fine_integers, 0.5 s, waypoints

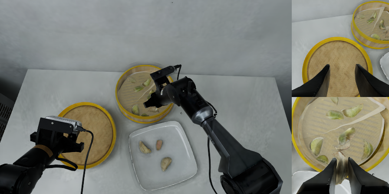R 451 -33 128, 30 25 -92, 49 -87 -7, 18. L 302 238 214, 68 -11 -73, -19 -98 -3, 39. Camera 149 0 777, 43 1 -90, 2 -100 -1
45054,-3336,12797,-28339,-7187,-5343,1834,30231,23811,21415,28669,-2937,11377,3875

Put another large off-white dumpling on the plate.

44006,-2358,13442,-28668,-7085,-6588,1406,30235,23801,21435,28689,-2881,11403,3892
